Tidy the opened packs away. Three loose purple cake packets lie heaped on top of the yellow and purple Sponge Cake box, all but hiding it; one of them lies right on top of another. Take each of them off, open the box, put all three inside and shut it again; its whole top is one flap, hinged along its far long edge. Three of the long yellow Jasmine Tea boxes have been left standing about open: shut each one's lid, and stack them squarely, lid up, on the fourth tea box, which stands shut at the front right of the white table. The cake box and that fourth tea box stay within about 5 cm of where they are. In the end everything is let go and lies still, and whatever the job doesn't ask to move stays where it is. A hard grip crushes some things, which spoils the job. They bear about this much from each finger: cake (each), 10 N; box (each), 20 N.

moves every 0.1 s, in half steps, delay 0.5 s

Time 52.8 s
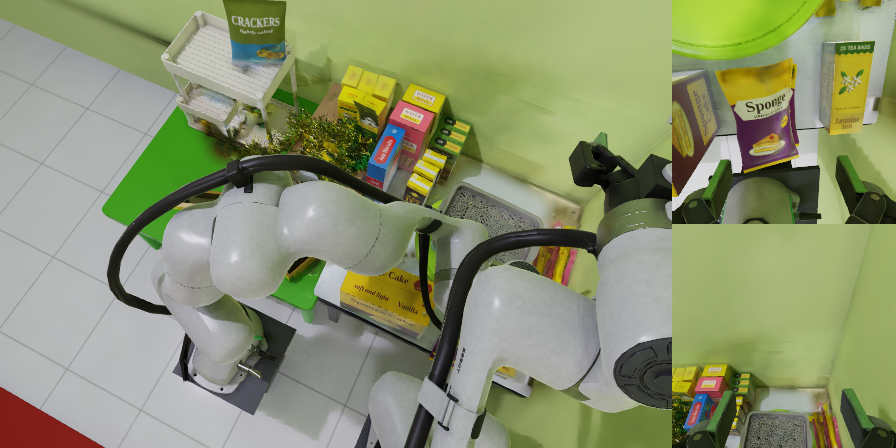C567 R598626328539542582590501456091e525671192 L585767295508599493589490456091e471654312

L407500531491512478500
L400502530486516475500
L417502523492512479500
L414500520490512478500
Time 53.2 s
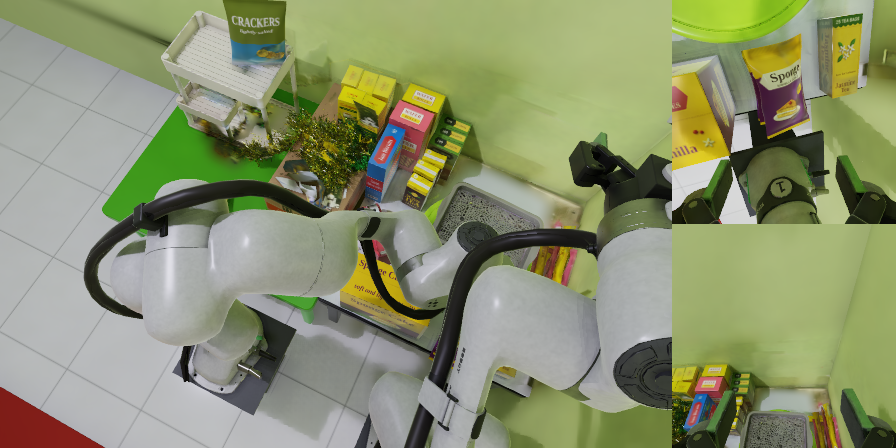C567 R598626328539542582590501456091e525671192 L572756299516597481583476450091e452647296

L410498515487514477500
L399498515482516475500
L416498509487514482500
L415496507484514480500
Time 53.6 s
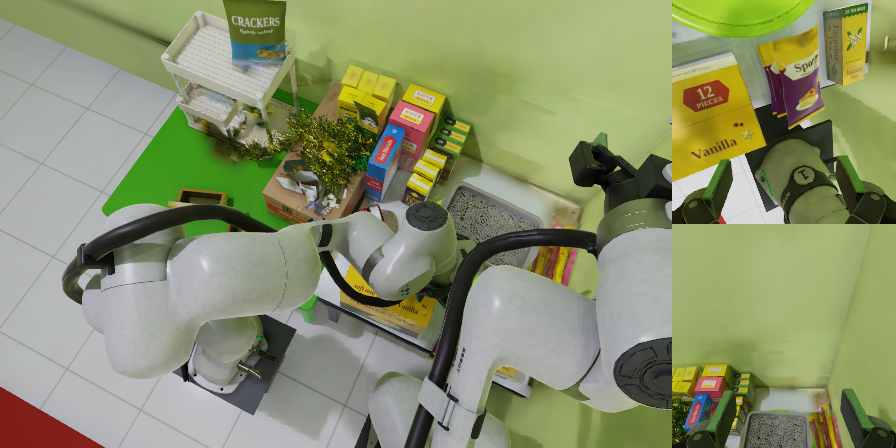C567 R598626328539542582590501456091e525671192 L560756304524594475578466447091e441646287

L412494504483516477500
L402494507479518474500
L422494502483514479500
L422494502483514477500
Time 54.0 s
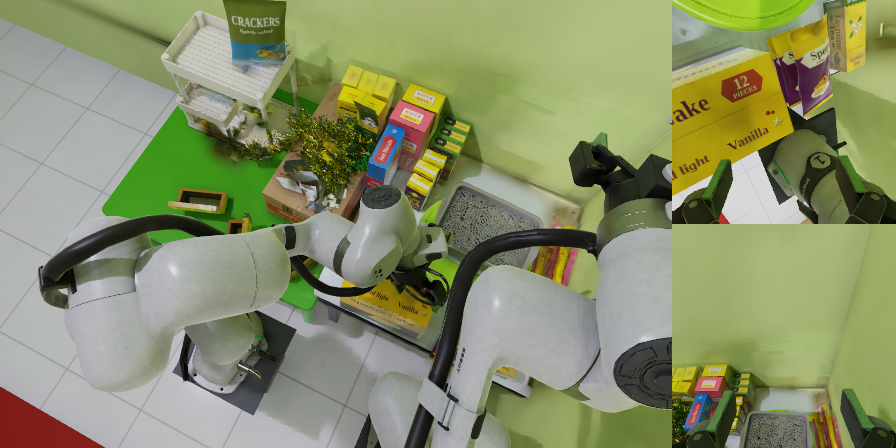C567 R598626328539542582590501456091e525671192 L549757309532589467571455446091e431647283

L421492500482514475500
L410492506479516472500
L429492504483512477500
L424494508483512477500
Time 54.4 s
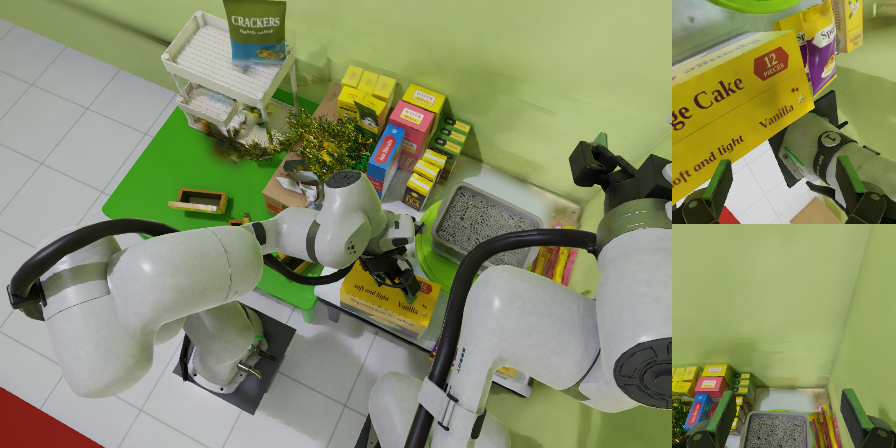C567 R598626328539542582590501456091e525671192 L535757313537583457562444445091e423648281

L418494510483514477500
L405496515482518475500
L425496511486514480500
L435510503483508479500
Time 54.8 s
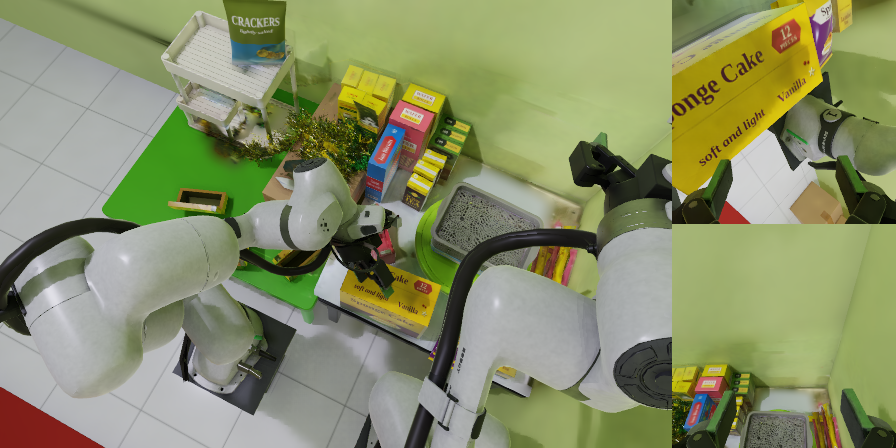C567 R598626328539542582590501456091e525671192 L525756315542574448553433448091e418649281

L445520497483506479500e529488519
L455524494484506480500e535486523
L467530491483502483500
L479532489484500485500
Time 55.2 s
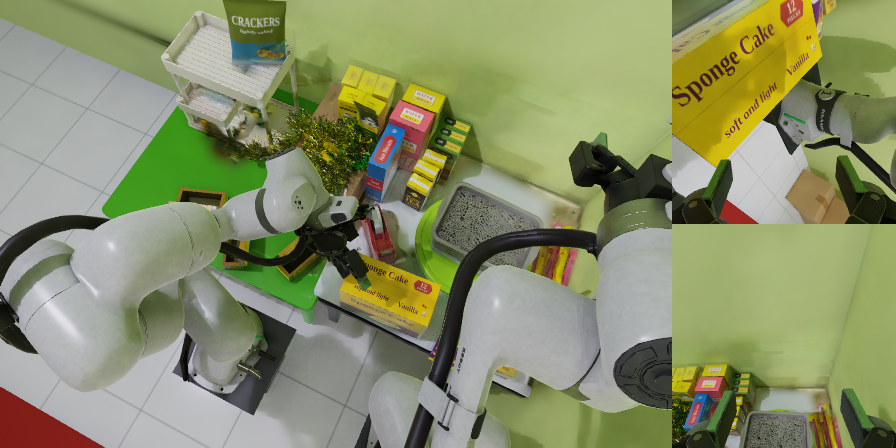C567 R598626328539542582590501456091e525671192 L515756318545566441544425450091e416650281

L489530487484498485500
L495524487486496486500
L501514491489496487500
L510508492491496488500
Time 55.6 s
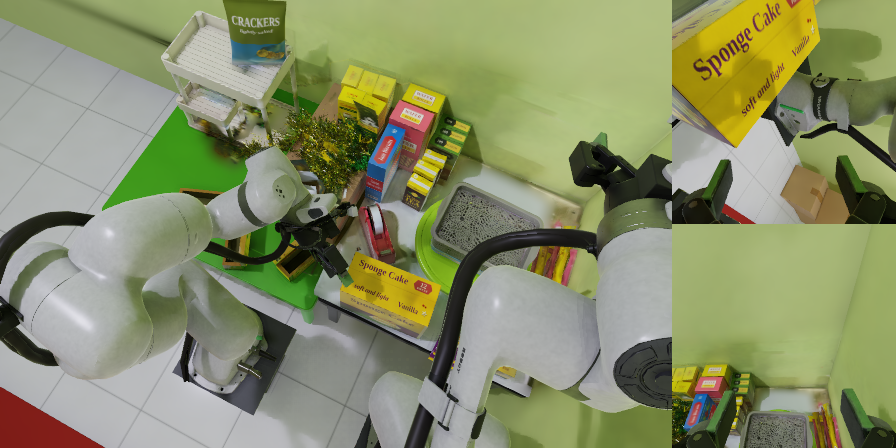C567 R598626328539542582590501456091e525671192 L507759319550557435536418455091e418649284

L516504492494496490500
L520504490494496490500
L522506490496496491500
L522506490496498491500
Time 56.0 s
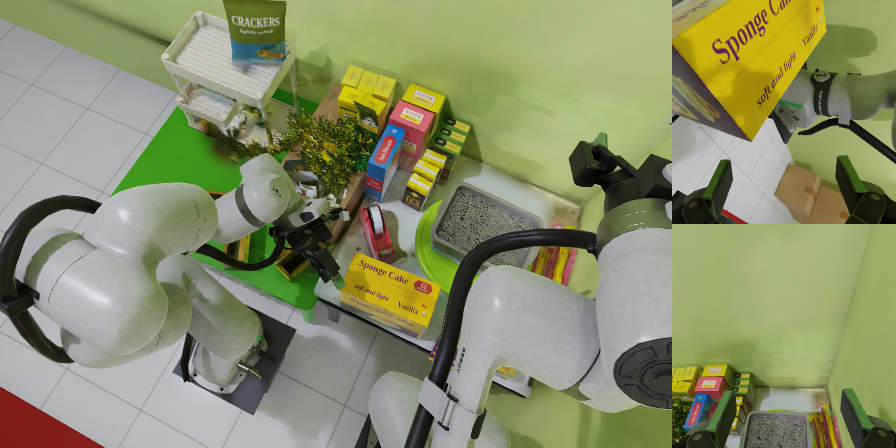C567 R598626328539542582590501456091e525671192 L504764317552553433534415460091e422647289

L517504489497498493500
L514504492500498494500
L513502495
L513500495
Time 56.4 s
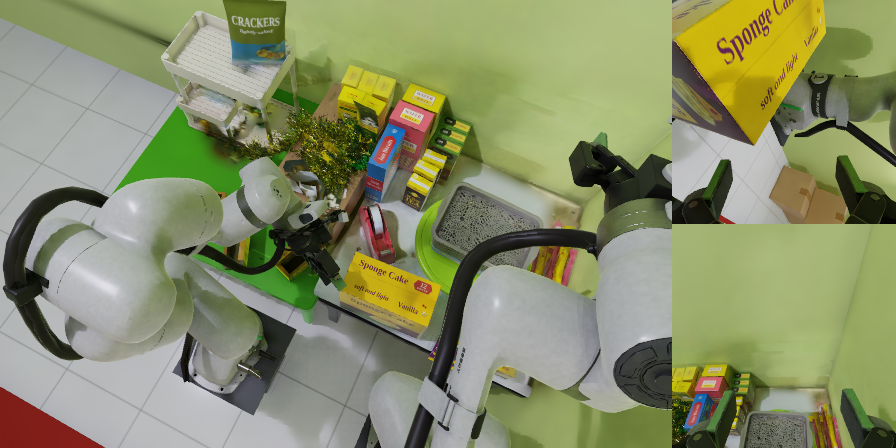C567 R598626328539542582590501456091e525671192 L505765317554549432533413463091e424646292

L511500496
L509502495
L505504496
L501504497
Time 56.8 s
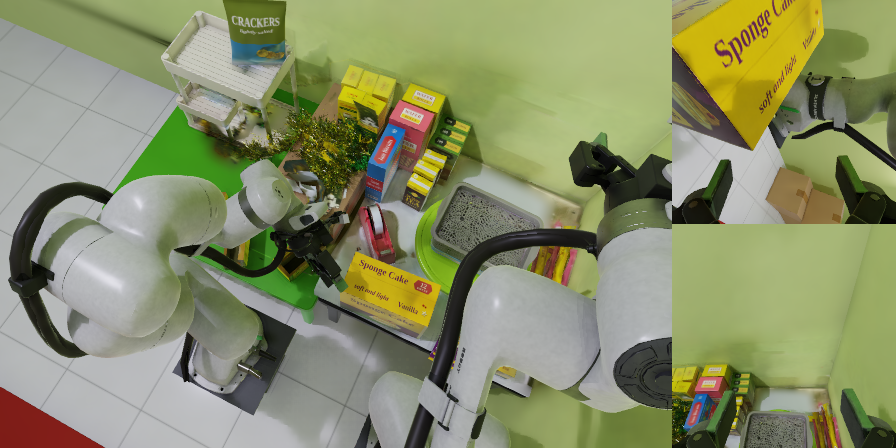C567 R598626328539542582590501456091e525671192 L506766316555548431532412464091e425646293

hold
hold
hold
hold
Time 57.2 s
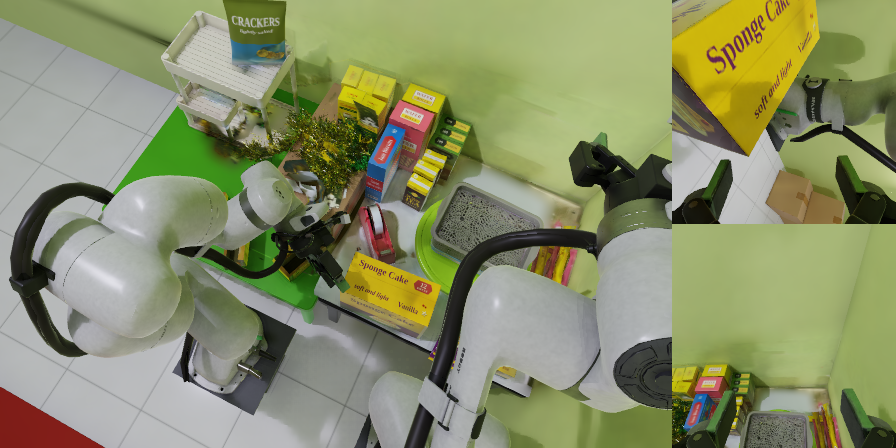C567 R598626328539542582590501456091e525671192 L508765316556547432530412464091e425646293

L506498500
L514496497500502500500
L518496495
L519496495
L518498497
L515498501
L513496501
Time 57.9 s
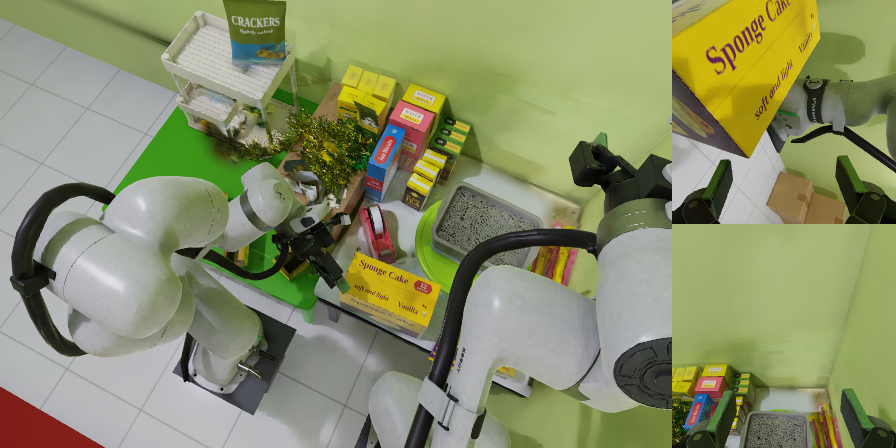C567 R598626328539542582590501456091e525671192 L508766315557547432530412464091e426646293

L511496502
L510492503
L510492505
L512488504
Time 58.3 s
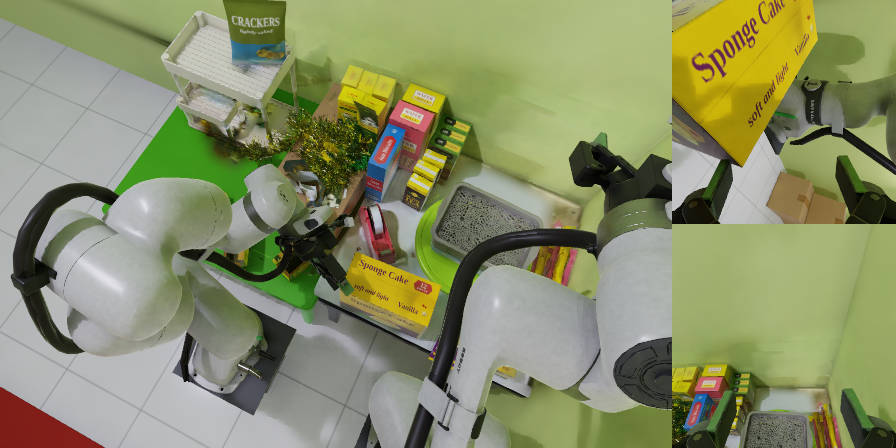C567 R598626328539542582590501456091e525671192 L510766314556547432530412464091e426646293

L512486504
L512482504
L514480503
L516478502
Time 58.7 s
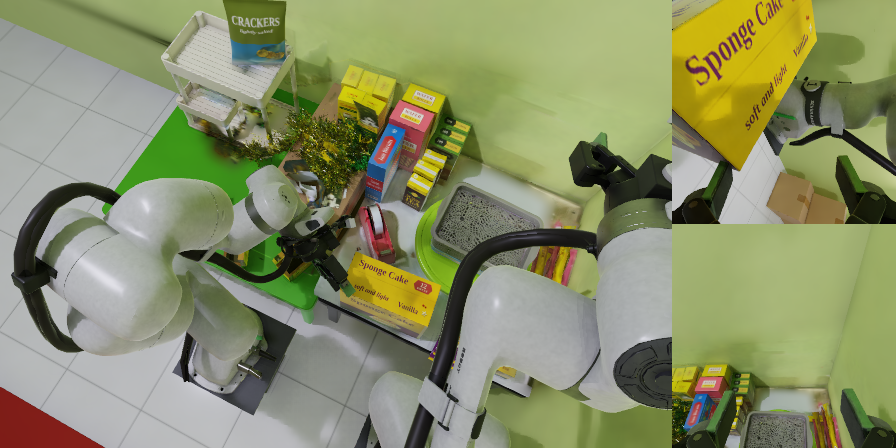C567 R598626328539542582590501456091e525671192 L511766313556547432529412463091e426646293

L516474502
L518472502
L518470502
L521470498
L523470498e497502480
L526472496e500502483
L526476496
L525476499
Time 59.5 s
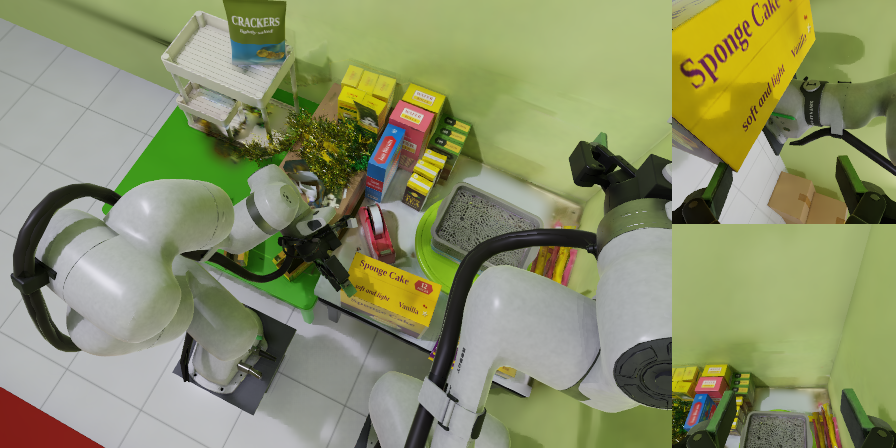C567 R598626328539542582590501456091e525671192 L511765313556547432529412463091e426646292

L524476501
L520470503
L519464504
L519456516
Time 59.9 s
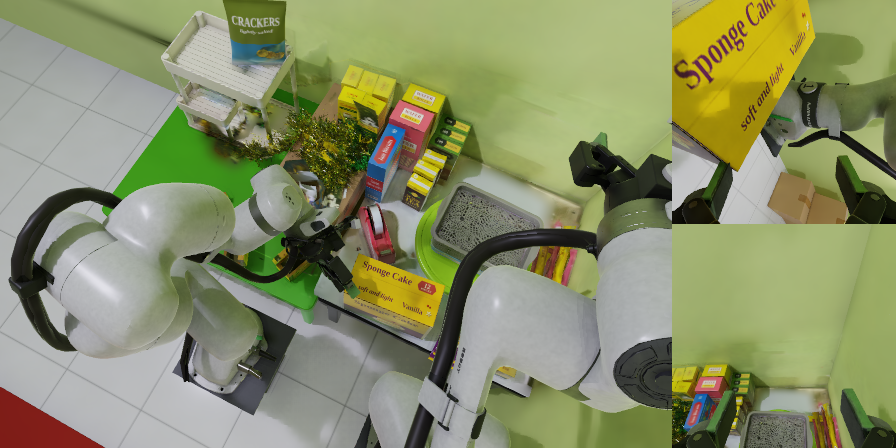C567 R598626328539542582590501456091e525671192 L514764312555548432529412462091e426646291

L520450529500498504500
L519448538501500504500
L516448541502502506500
L507460529500504506500
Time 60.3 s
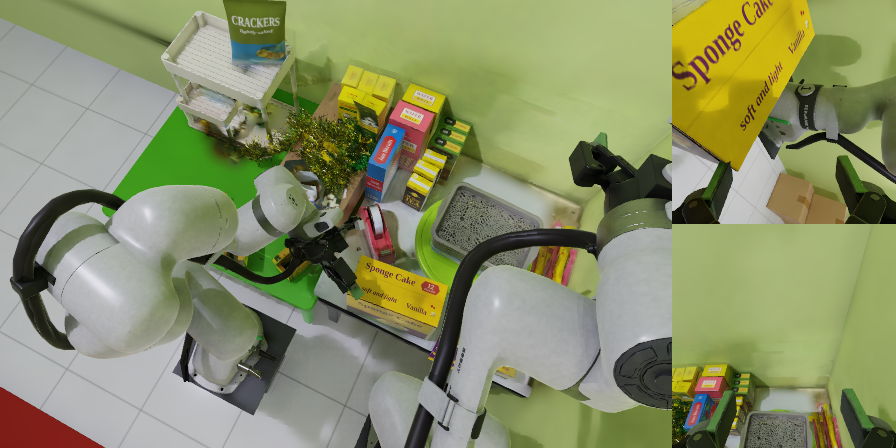C567 R598626328539542582590501456091e525671192 L515763312556548432529412462091e426646290

L498470516498504507500
L492480507496504506500
L488484502496504506500
L487484501496504506500
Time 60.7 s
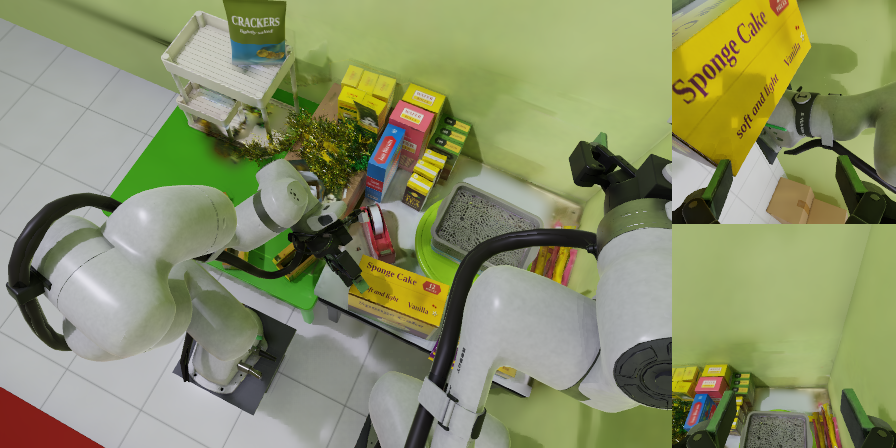C567 R598626328539542582590501456091e525671192 L519758316557549434530413461091e425646289

L487484501496504506500
L493486503496502506500
L495488504
L498494501
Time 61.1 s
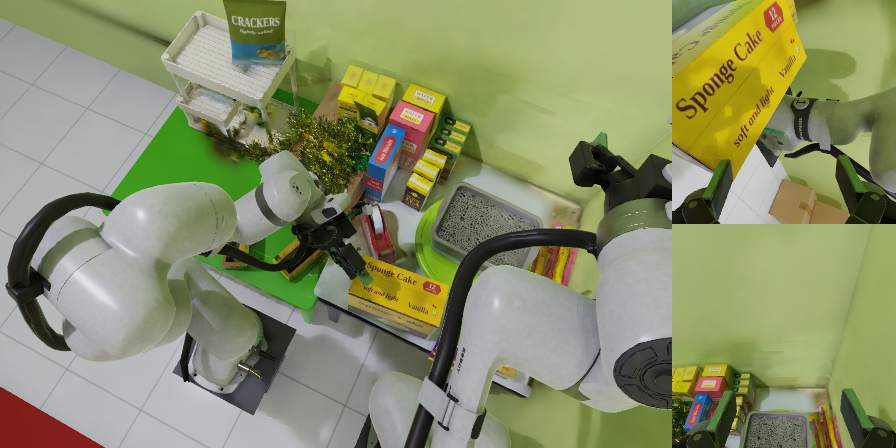C567 R598626328539542582590501456091e525671192 L520757318557550435530413460091e425646289

hold
hold
hold
hold
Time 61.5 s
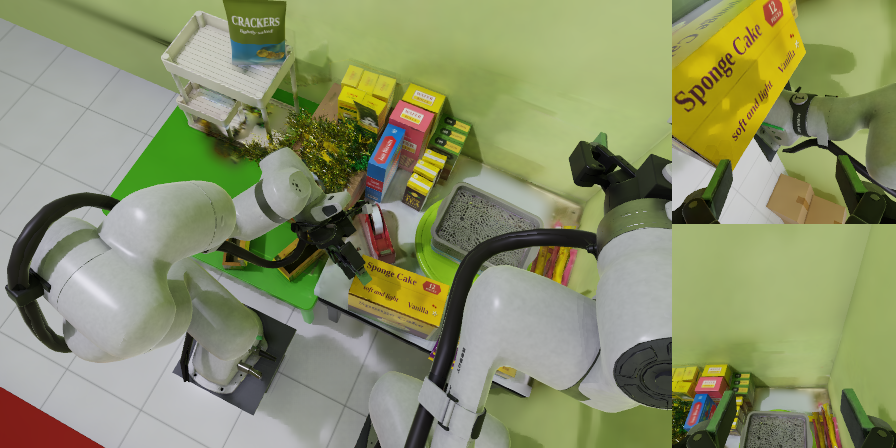C567 R598626328539542582590501456091e525671192 L519755318555550433532413461091e425646289

L488508492499500498500
L477514485497498497500
L466522479496498495500
L462526474495496493500
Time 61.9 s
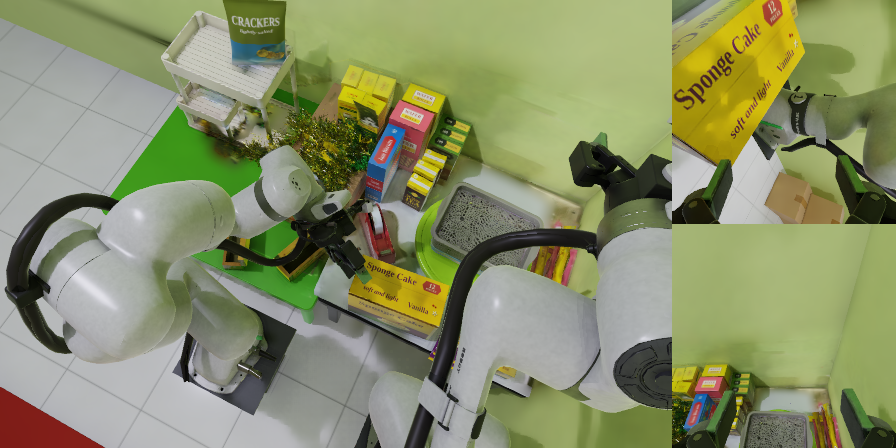C567 R598626328539542582590501456091e525671192 L519754318554550433532413462091e425646289

L466522479499498492500
L476524481500498494500
L484522485502498493500
L489524487502500493500
L493524492502498493500
L498526494504498494500
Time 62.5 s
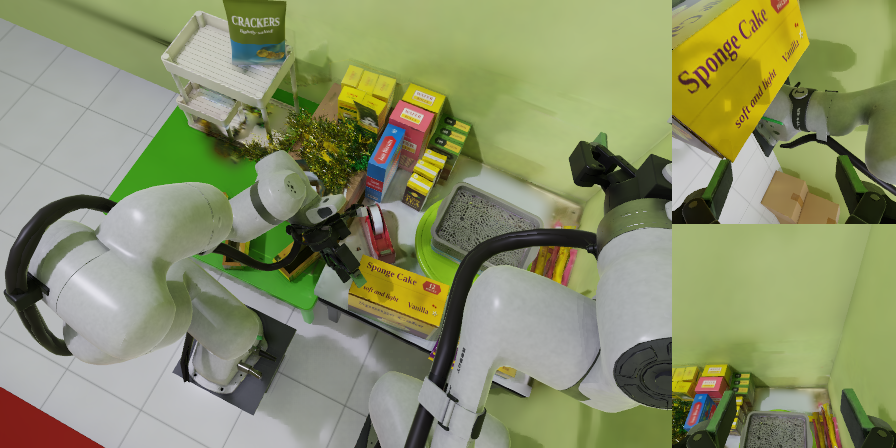C567 R598626328539542582590501456091e525671192 L515757316555549432533413464091e425647288

L502528495502498495500
L507528497502496495500
L508526499502496495500
L509524501504496494500
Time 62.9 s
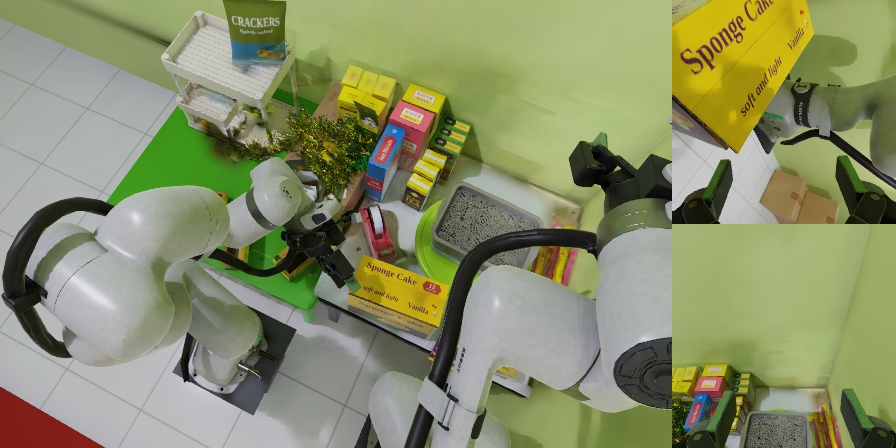C567 R598626328539542582590501456091e525671192 L513759313555547431532412465091e424647288

L509522501505496496500
L510520503505496496500
L511518500505496496500
L511518500505496496500
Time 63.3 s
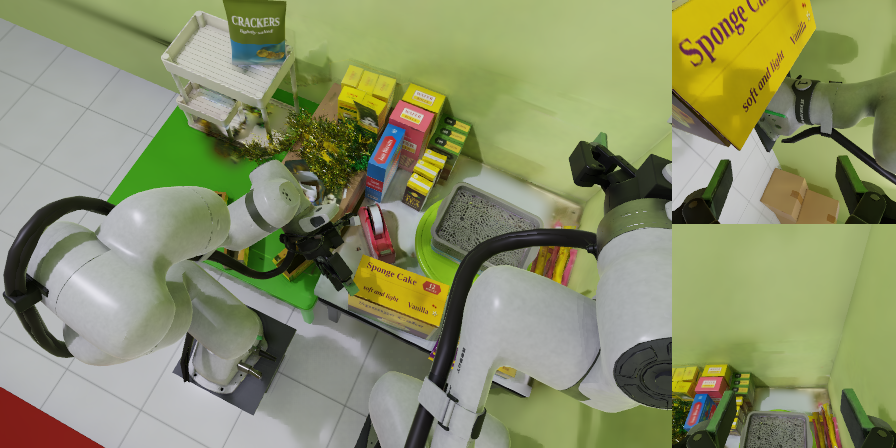C567 R598626328539542582590501456091e525671192 L512761312555547431532412465091e425647288

L508516499
L506512498
L504506499
hold
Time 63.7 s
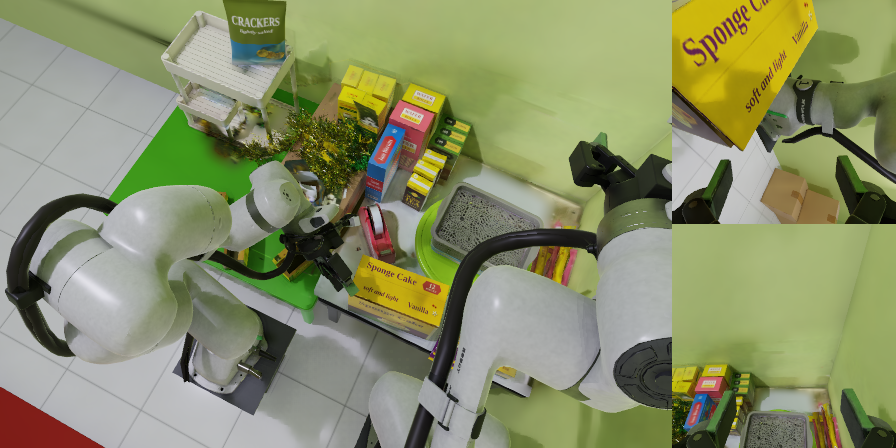C567 R598626328539542582590501456091e525671192 L512761313555547431531412465091e425646289

hold
hold
hold
L504496499
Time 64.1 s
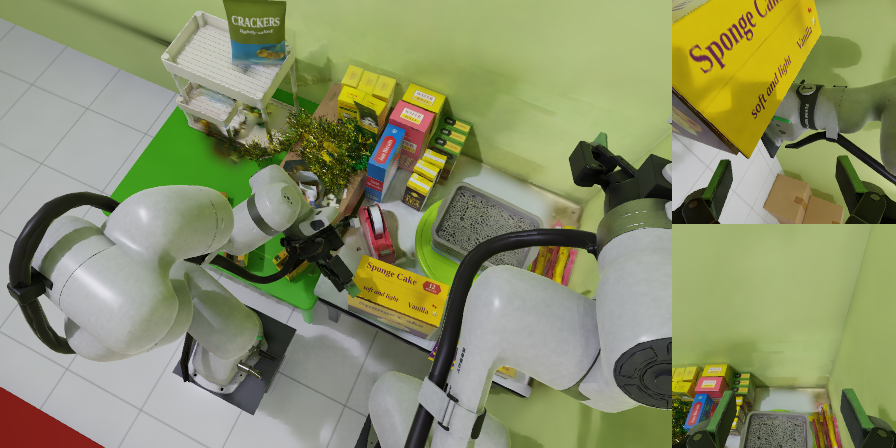C567 R598626328539542582590501456091e525671192 L513763313557547432531412464091e425646290

L506494498
L511496496
L513496495
L516496496
L516496496
L512496498
L511494500
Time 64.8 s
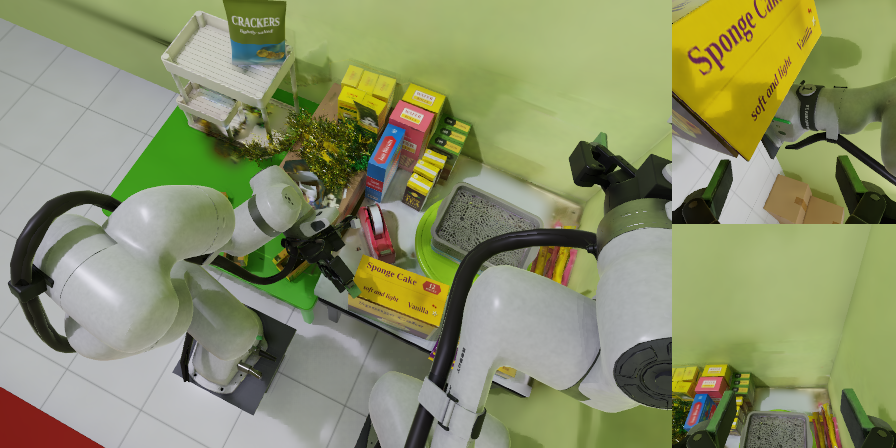C567 R598626328539542582590501456091e525671192 L514764312557547433531412464091e426646290

L509492501
L510490503
L510486503
L510482503
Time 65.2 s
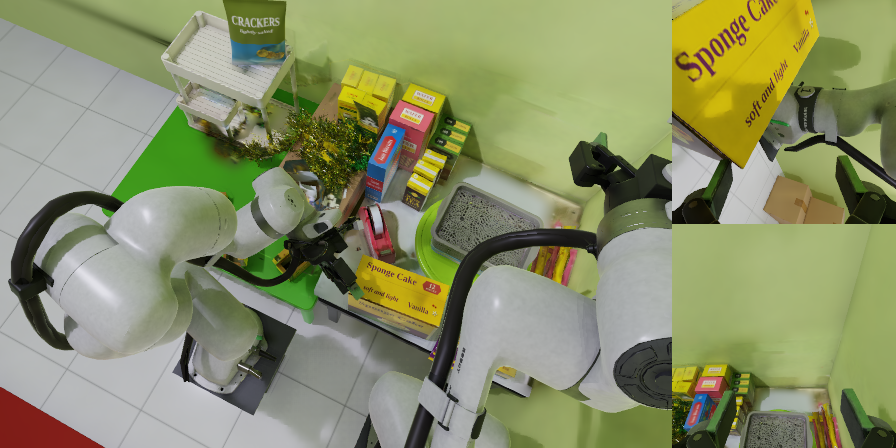C567 R598626328539542582590501456091e525671192 L516763311557547433530412464091e426646290

L508476505
L509472507
L508468505
L507464506
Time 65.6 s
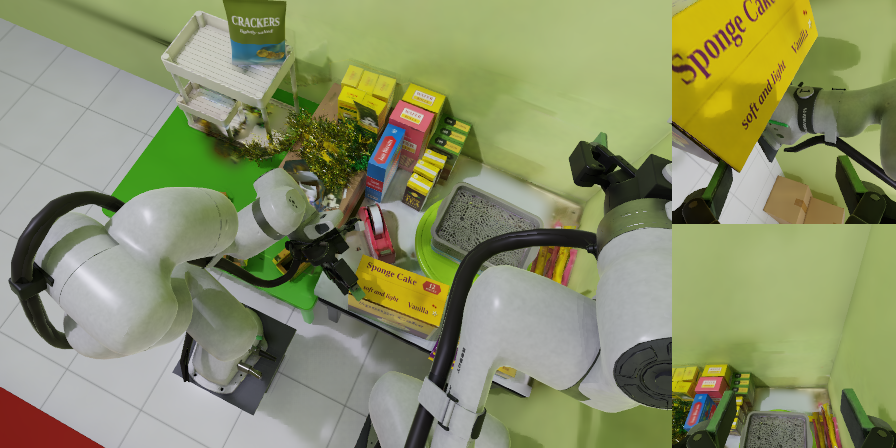C567 R598626328539542582590501456091e525671192 L516763311557547433530412464091e426646290

L506464504
L503464503
L501468502
L499472498e498504479
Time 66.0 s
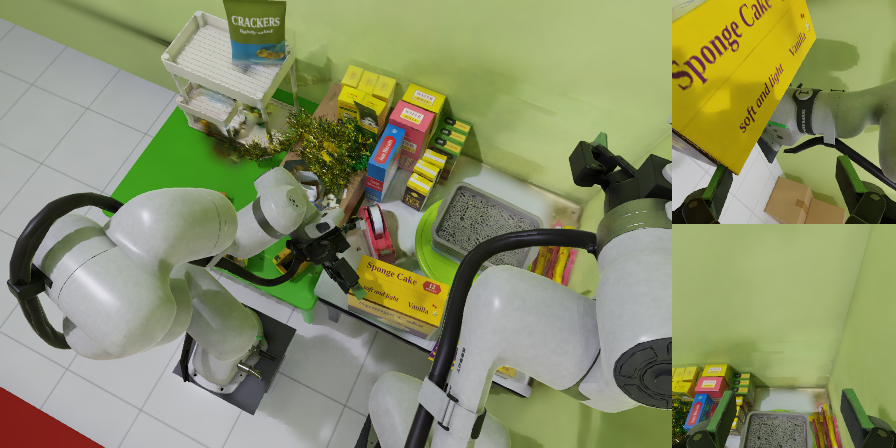C567 R598626328539542582590501456091e525671192 L517762311557547433530412463091e425646289

L497476497495502504500e502502482
L497478497494502502500
L496480500494502502500
L496480501494502502500
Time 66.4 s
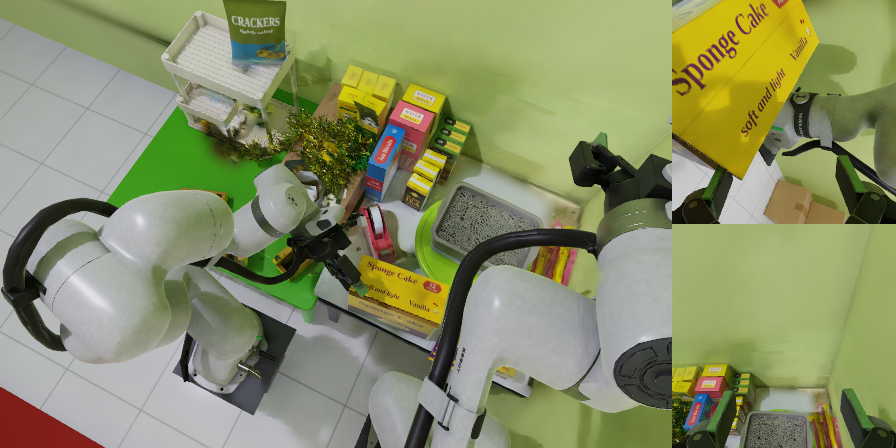C567 R598626328539542582590501456091e525671192 L518760313558548434530412463091e424647288

L496484501
L496490501
L496496500
L496500500
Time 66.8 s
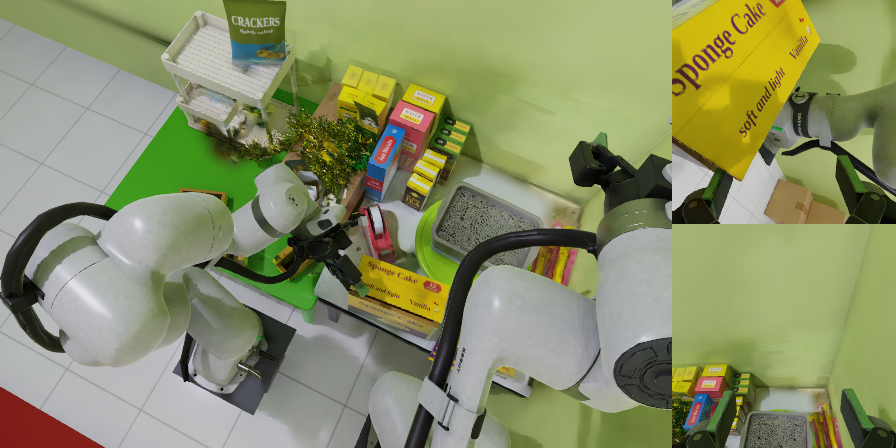C567 R598626328539542582590501456091e525671192 L518759312558548434530412463091e423647287

L497502499
hold
hold
hold
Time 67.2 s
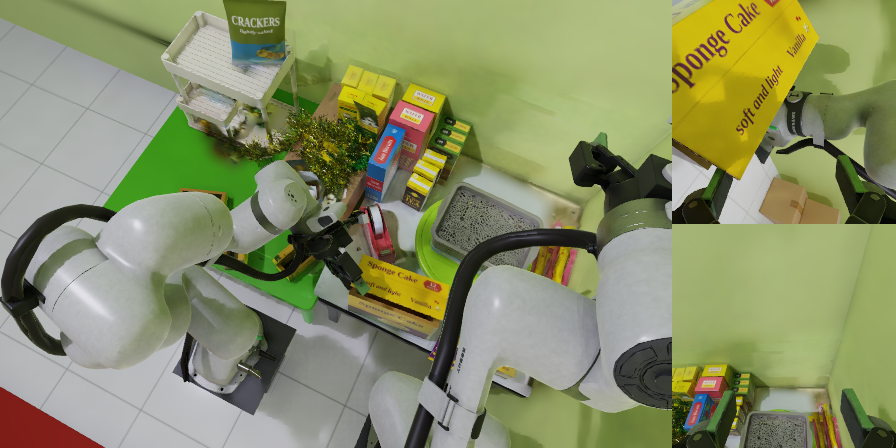C567 R598626328539542582590501456091e525671192 L518756312557547433530411465091e424647286

L503506497
L507512491
L515516488
L520522486
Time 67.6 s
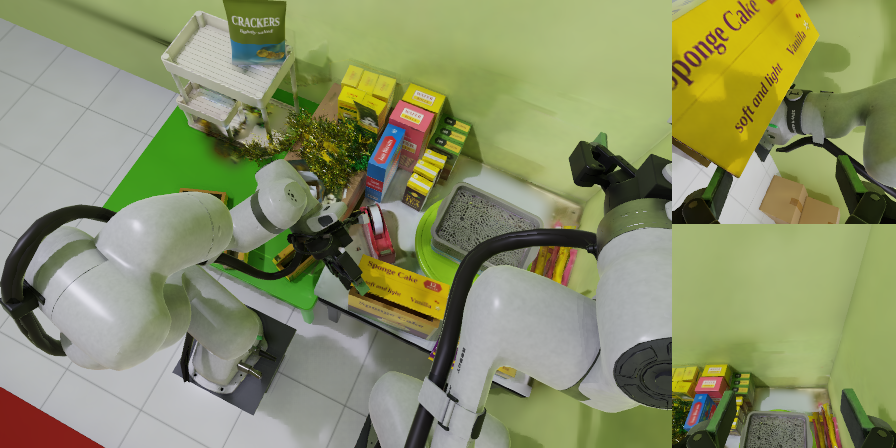C567 R598626328539542582590501456091e525671192 L518756312557547432530412464091e424647286

L527524486
L531526486
L529520491
L523514498
L524502517504496499500
L525494531506494500500
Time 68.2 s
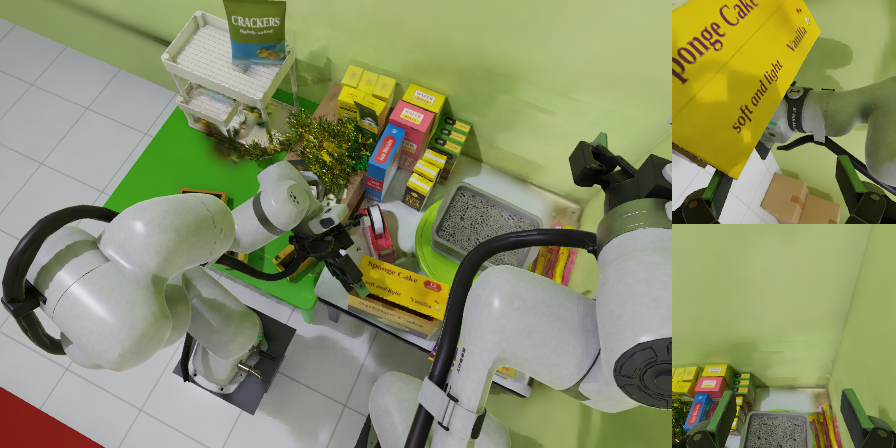C567 R598626328539542582590501456091e525671192 L518757311555547431531412464091e424647286

L525482544507492502500
L523474553508490503500
L517468560508482503500
L511462562508476503500
